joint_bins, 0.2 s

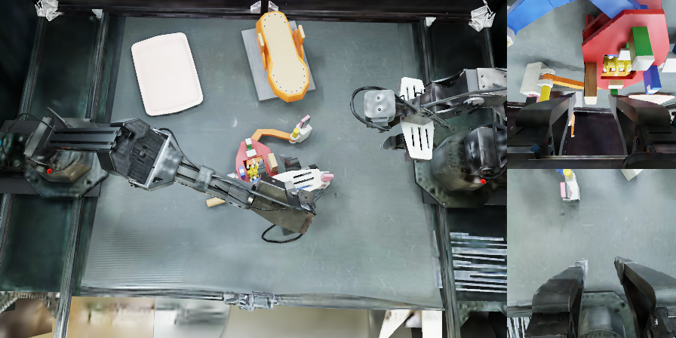R joints -1 -37 39 1 69 -1, 1 -237 199, 0 32 -95, 100 0 0, 27. L joints -17 50 -42 36 106 56, -16 -23 84, 66 21 -72, -31 95 -1, 37. Camera -284 22 937, 28 0 -96, 2 -100 1

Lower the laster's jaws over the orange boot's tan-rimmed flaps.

128 128 128 128 128 128 101 128 128 128 128 128 128 132
